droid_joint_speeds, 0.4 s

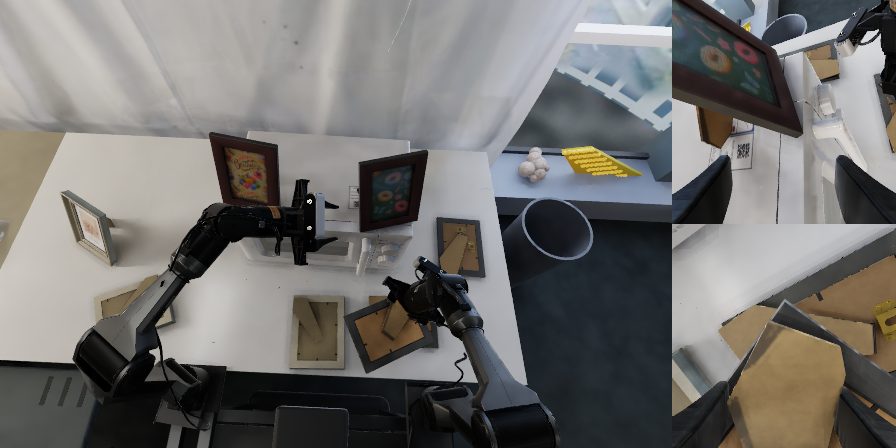R joints 10 78 -43 14 56 34, 212 -205 118, 5 21 -98, -51 -84 -20, 60. L joints -26 90 -88 -38 51 81, 316 -16 346, 32 -76 -57, -90 -5 -44, 58. Camera 4 -38 992, 43 1 -90, 7 -100 2

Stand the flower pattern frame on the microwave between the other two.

[0.35, -0.03, -0.20, 0.35, 0.03, -1.09, 0.80, -0.41, -0.66, 1.28, 1.40, -1.28, -0.39, 0.42]
